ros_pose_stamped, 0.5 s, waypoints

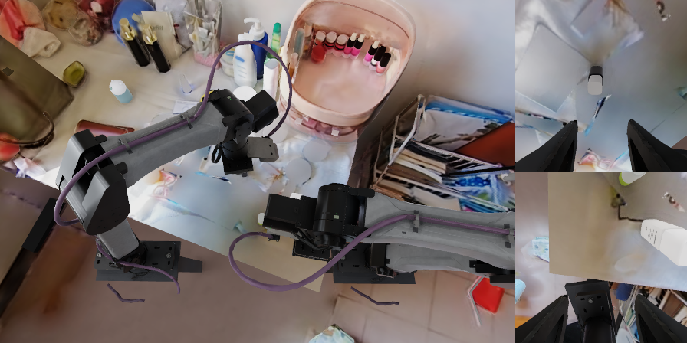R 41 -114 157, 0 0 -100, 99 -16 0, 54. L 225 48 112, 0 0 -100, -99 -17 0, 41. Camera -39 -5 796, 33 0 -94, 1 -100 0
right_pose: {position: {x: 0.0409, y: -0.1135, z: 0.1574}, orientation: {x: 0.760, y: 0.649, z: 0.002, w: 0.001}}
right_gripper: {position: 0.0535}
left_pose: {position: {x: 0.2254, y: 0.0477, z: 0.1117}, orientation: {x: -0.764, y: 0.646, z: 0.003, w: 0.000}}
left_gripper: {position: 0.0410}

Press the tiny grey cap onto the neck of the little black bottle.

finished: true
